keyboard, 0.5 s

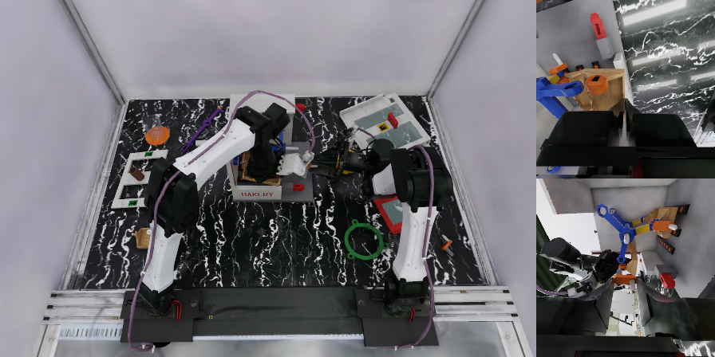R 119 829 551, -96 -1 26, -1 100 -2, 40. L -30 836 503, 24 97 -7, -24 -1 -97, 3. Camera 959, -1 86 52, 100 1 0

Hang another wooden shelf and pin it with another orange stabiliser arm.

R> x40 L> a4 r3 l1 x3
